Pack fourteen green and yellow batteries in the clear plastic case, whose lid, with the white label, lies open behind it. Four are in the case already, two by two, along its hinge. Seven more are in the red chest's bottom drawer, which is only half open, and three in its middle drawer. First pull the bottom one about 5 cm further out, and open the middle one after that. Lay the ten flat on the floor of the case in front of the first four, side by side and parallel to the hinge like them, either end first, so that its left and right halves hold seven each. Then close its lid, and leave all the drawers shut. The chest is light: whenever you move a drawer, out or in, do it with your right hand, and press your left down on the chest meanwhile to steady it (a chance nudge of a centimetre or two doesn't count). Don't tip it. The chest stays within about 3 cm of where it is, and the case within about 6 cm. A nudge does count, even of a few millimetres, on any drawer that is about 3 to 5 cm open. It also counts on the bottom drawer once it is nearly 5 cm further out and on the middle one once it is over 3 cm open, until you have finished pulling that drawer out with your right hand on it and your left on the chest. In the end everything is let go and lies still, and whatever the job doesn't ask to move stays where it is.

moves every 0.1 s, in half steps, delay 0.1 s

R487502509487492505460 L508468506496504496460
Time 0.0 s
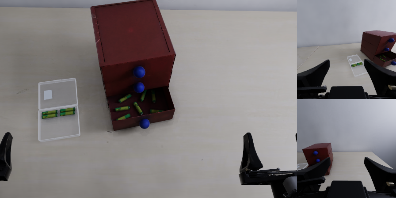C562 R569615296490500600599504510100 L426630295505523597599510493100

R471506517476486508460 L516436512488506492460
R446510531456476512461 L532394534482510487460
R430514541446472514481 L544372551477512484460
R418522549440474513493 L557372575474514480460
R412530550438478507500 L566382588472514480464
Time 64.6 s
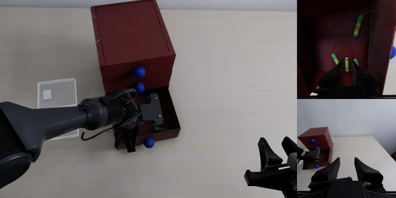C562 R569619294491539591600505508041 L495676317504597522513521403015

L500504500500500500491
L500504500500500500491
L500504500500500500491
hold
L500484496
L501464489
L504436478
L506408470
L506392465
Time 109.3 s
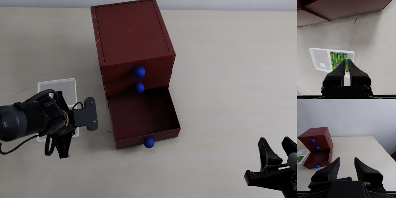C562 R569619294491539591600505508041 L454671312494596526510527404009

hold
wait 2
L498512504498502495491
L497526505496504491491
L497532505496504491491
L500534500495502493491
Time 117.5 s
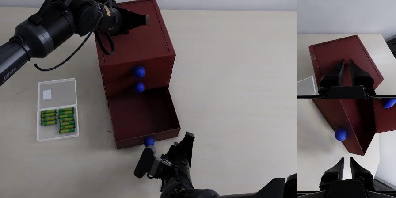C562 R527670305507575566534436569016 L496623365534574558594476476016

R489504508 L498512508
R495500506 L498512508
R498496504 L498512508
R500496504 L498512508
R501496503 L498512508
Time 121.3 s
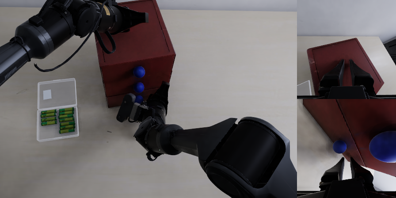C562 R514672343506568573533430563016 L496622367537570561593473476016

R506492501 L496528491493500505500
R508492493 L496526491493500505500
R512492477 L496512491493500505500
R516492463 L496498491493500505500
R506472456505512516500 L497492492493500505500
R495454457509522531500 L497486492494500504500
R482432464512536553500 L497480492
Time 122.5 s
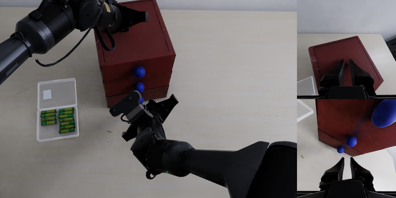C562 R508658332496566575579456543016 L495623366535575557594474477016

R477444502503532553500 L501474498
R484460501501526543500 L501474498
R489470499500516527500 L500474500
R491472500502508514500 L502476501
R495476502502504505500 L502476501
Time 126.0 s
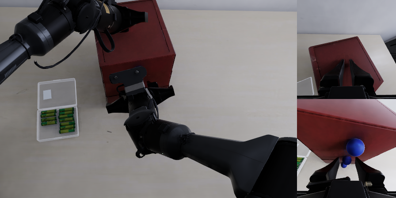C562 R502650340491563577596485524045 L495622366535573559594473477016

R499508506 L501506498
R500510504 L501506498
R502510505 L499506497
R502510505 L499508497
R500510504 L499508497
R500510504 L501506498
R500510504 L499508497
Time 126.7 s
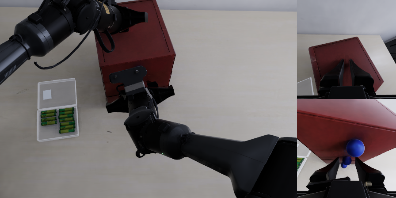C562 R502650341490563577596485524045 L495622367535573559594473477016

R500510504 L499506497
R500510504497498501471 L499512497
R500508504497498501471 L499518497
R501504503500498500484 L501524498
R501504503500498500488 L499528497
R499504502498498499488 L500528496
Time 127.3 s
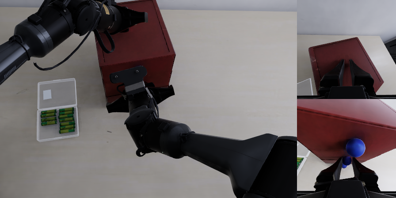C562 R502651341490563577596485525028 L495622367536571560593473477016

R499504502498498499488 L498526495
R503504495 L498528495496502504500
R504504487 L498528495494502504500
R510506467494500499490 L498528495494502504500
R514506449492500498490 L499526493493502505500
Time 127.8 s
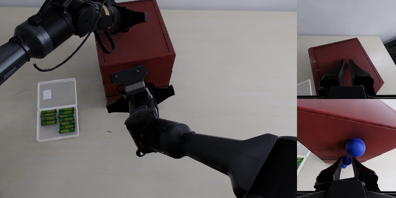C562 R503651341490563577596485525028 L496622367536570561593473476016

R519506434490502497490 L499528493493500505500
R521504426488502496490 L499528493493500505500
R521504421488502496490 L499526493494500504500
R521504421488502496490 L496526494494500504500
R521504421488502496490 L496526494494500504500
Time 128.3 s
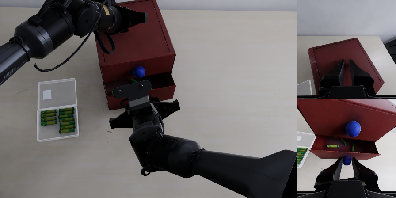C562 R506651329492568573596485525028 L496622367536570561593473476016

R522504419488502496490 L499528493494500504500
R522502419488502496490 L499528493493502505500
R522502419488502496490 L499528493493500505500
R519502429488502496490 L497528492493500505500
R518502437488502496490 L496526494493500505500
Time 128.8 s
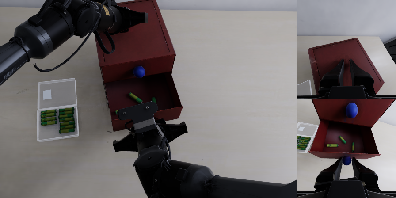C562 R509651314494573568596486524028 L496622367536570561593473476016

R515500452493500496490 L496528494491500504500
R512500462 L497528492492500503500
R510500476 L499526493494502504500
R507500486 L499526493494502504500
R504500491 L499528493493500505500
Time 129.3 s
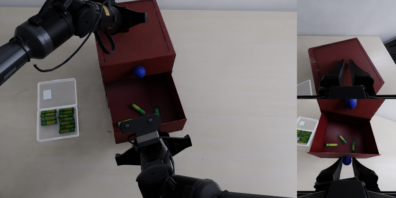C562 R511651307495575566596486524028 L496622367536570561593473476016

R504500491 L499528493491500504500
R504500491 L499526493492500503500
R504500491 L499526493492500503500
R504500491 L499526493494502504500
R504500491 L499528493493502505500
R505500494 L499528493491500504500
R504500497 L499526493492500503500
L499526493492500503500
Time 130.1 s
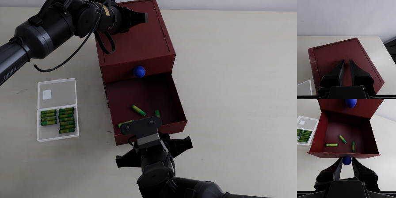C562 R511651306495575566596486524028 L496622367536570561593473476016

L499526493494502504500
L499526493493502505500
R502500501500500500514 L499528493491500504500
R503500499500500500514 L499528493492500503500
R502500501500500500510 L499526493492500503500
L499526493494502504500
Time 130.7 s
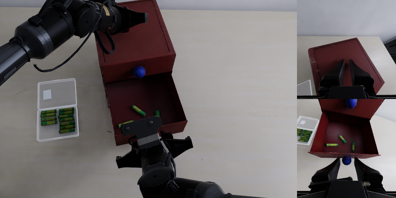C562 R511651306495575566596485525040 L496623367536570561593473476016

L499528493491502504500
L499528493491500504500
L499526493492500503500
L499526493492500503500
R503490490 L499526493494500504500
R502478479 L499526493492500503500
R512458470497502501500 L499528493492500503500
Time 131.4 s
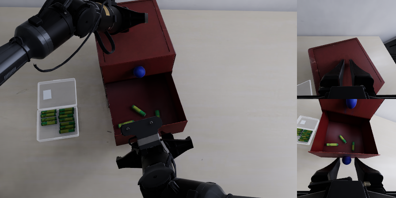C562 R512650305495575566596485525041 L496623367536570561593473476016

R522444469496504500500 L499528493492500503500
R563442491490506506500 L499510493491500504500
R598446513486510511500 L499494493491500504500
R624452519485510517500 L499488493494500504500
R633458515488508521500 L499484493
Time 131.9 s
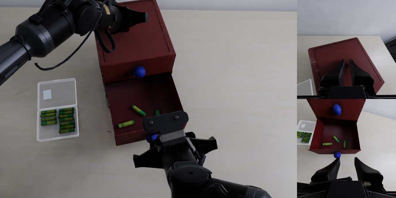C562 R524639302495579562598491520041 L496623367535572560594474476016

R629454501500504527500 L500480496
R622450493512500530500 L502474496
R619444481531502527500 L503474499
R614438474549502522500 L504474502
R599436471562506511500 L504474502
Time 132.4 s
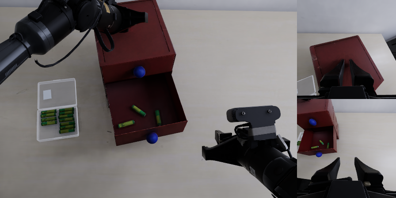C562 R554629301485573566599509513041 L495623366534575557594475478016

R584434470568508498500 L505474503
R556448481559508494500 L505474503
R528466494538508492500 L505474503
R520474501531506491500 L503474504
R505478503522506491500 L503474504
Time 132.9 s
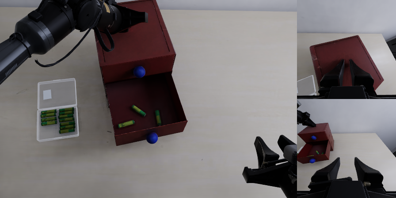C562 R568620295488545589599505510041 L495623366534575557594475478016

R503478499515504496500 L504476504506502496500
R504476497510502498500 L504474504506502496500
R503478499509502500500 L504474504506502496500
R502482501506502501500 L504474504506502496500
R503482504 L504474504506500496500
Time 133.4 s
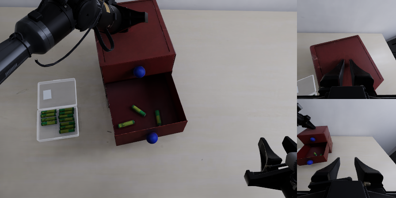C562 R569619295491540591600503509041 L495623366533575557594475478016

R503482504 L504476504506500496500
R501482503 L504474504506500496500
R501482503 L504474504506502496500
R501482503 L504474504506502496500
R501482503 L504476504506500496500
R501482503506500501500 L504476504506500496500
R501482503506500501500 L504476504506500496500
R500482504506500501500 L504474504506502496500
R502482505 L504476504506502496500
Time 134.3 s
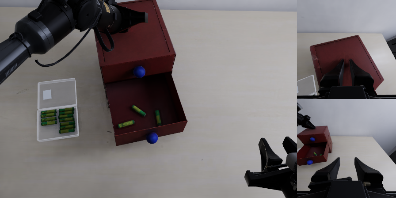C562 R570619294491540591600502508041 L495623366533575557594475478016

R502482505 L504476504506500496500
R500482504 L504474504506500496500
R500484504 L504474504506500496500
R500482504 L504474504506502496500
R500482504 L504474504506502496500
